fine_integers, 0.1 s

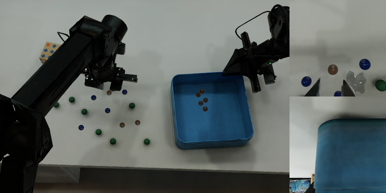R 458 -193 56, -5 66 -75, -100 -7 1, 3. L 418 125 40, -2 1 -100, -16 -99 0, 25. Camera 26 0 872, 40 3 -91, 2 -100 -2
45835,-19294,5562,-18713,17500,7172,266,41767,12459,4043,-31255,2594,360,2487

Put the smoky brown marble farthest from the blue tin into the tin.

45850,-19292,5561,-18709,17496,7170,16,41849,12438,2943,-31224,2588,347,3222
